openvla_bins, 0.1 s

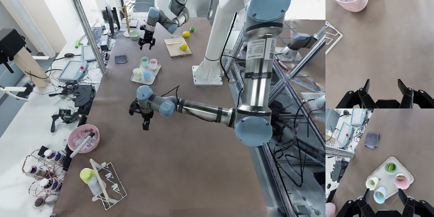R -155 -522 1350, -29 67 68, 81 -21 55, 87. L -90 99 992, 0 58 81, 20 -80 57, 87. Camera 1028, 0 -58 -82

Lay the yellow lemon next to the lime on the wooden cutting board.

132 121 137 130 127 125 254 128 128 128 128 128 128 255
